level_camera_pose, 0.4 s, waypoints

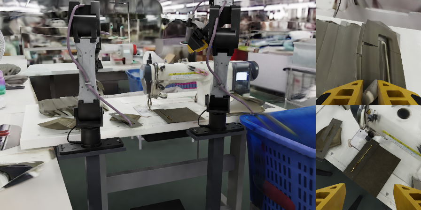R 147 124 1294, -54 75 38, 58 0 82, 50. L -312 240 1383, -31 65 69, 89 -7 46, 13. Camera 418, 0 27 96, 100 0 0
R537531574446575538558500582050 L422560596469565569589493546013

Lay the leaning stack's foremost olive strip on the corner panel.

L410566554469569566578479559000
